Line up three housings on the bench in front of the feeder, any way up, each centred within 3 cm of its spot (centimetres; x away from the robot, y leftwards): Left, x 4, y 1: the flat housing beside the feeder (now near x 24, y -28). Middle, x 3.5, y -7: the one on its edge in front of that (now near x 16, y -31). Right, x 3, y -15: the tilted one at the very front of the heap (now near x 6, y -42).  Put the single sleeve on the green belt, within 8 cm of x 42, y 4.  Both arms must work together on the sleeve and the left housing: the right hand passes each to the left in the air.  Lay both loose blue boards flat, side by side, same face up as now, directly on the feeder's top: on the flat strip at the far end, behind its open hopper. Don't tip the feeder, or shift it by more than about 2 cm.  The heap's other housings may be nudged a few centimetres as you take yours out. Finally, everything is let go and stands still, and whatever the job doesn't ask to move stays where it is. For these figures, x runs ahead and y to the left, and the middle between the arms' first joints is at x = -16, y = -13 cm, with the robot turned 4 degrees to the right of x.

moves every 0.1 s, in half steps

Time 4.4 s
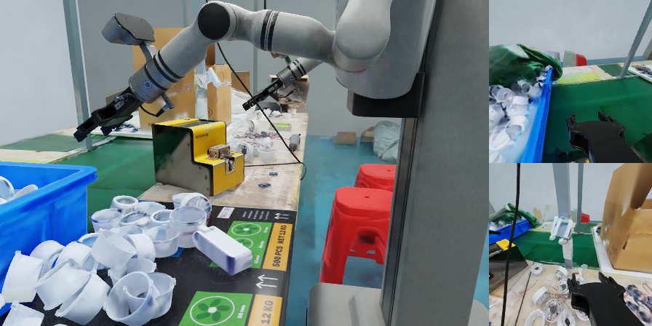C515 R500533548418558496496502600063e609488518 L425532416423558527533501594063e541493382

R505504490508486497500
R509508479516472495500
R510508473516468493500
R510508473515466491500e505480552
R512510475517466491500e503480550
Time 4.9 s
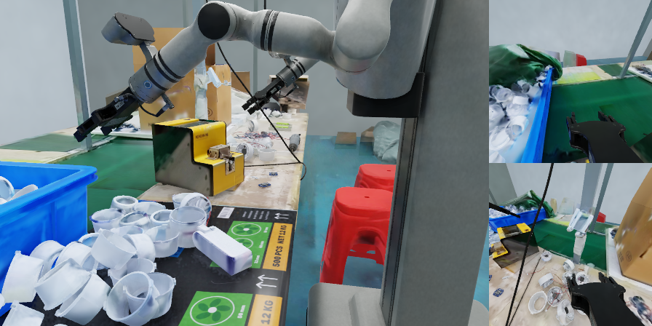C515 R502535542424563484471490595063e610485527 L425532416423558527533501594063e541493382

R513508477520466493500
R512508475518466493500
R510508475518468493500
R513510477518468493500
R512510475518466493500
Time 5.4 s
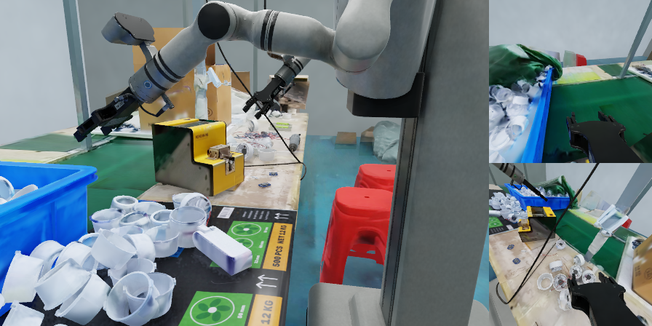C515 R505537535435571473444478580063e608481536 L425532416423558527533501594063e541493382

R513508477518466493500
R511508477518466493500
R511508477518466493500
R511508477520466493500
R513508477520466493500
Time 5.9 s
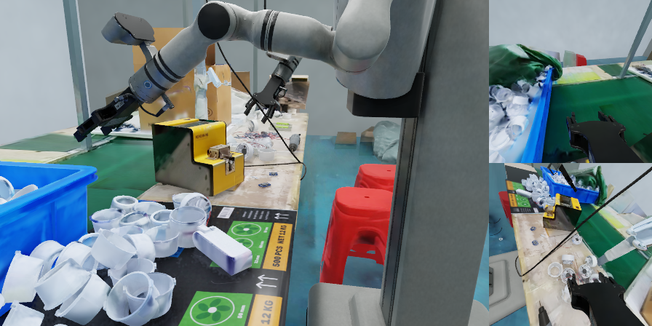C515 R508540529449579467421472555063e602478545 L425532416423558527533501594063e541493382

R513508477520466493500
R511508479520466493500
R511508479518466493500
R511508479518466493500
R511508479520466493500
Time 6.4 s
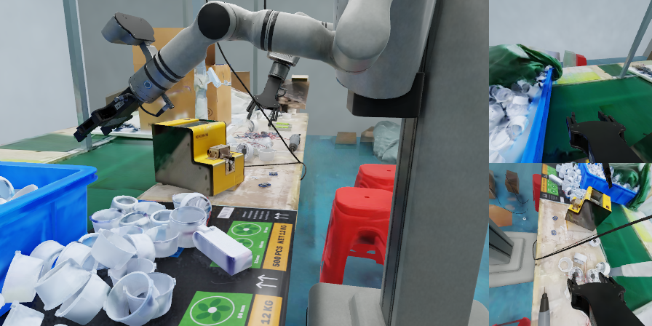C515 R511542522465588467407471523063e593476551 L425532416423558527533501594063e541493382

R509506479520466495500
R509506479518466495500
R511508481518466493500
R509508481520466493500
R507506484520466495500
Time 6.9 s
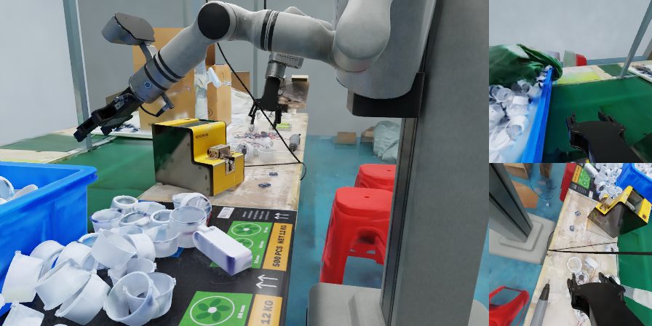C515 R514544516480594474403476490063e581475555 L425532416423558527533501594063e541493382

R505506484518466495500
R505506488520466495500
R505506488520468495500
R505508484518468493500
R505510482518466493500
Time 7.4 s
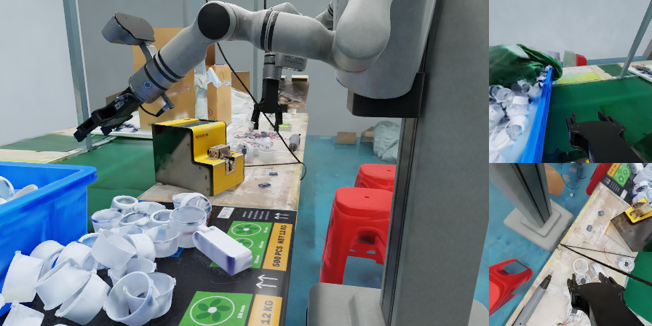C515 R517547513492599486410487458063e567474555 L425532416423558527533501594063e541493382

R503514484516470495500
R503516486512476495500
R503514490510482497500
R501510492506486498500
R500510496506486498500
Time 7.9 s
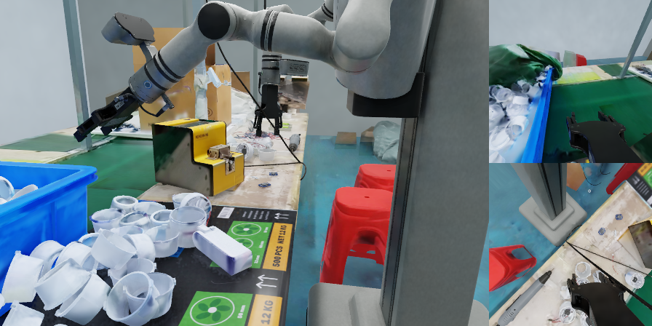C515 R518550510497600494419494441063e558474551 L425532416423558527533501594063e541493382

R500510498508486497500
R500512498508486497500
R500512500508484497500
R500508500506488498500
R498504500504496498500
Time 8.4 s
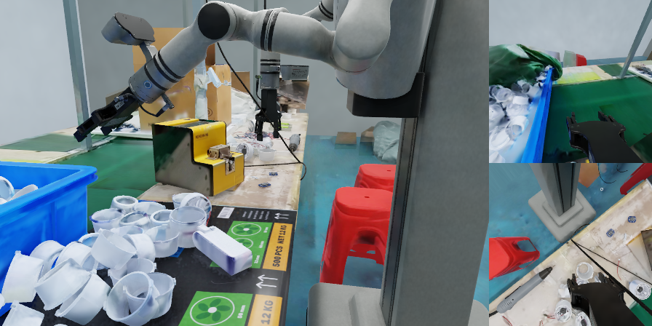C515 R518553510500600499426500433063e554474549 L425532416423558527533501594063e541493382

hold
hold
hold
hold
R498524498
R498546494
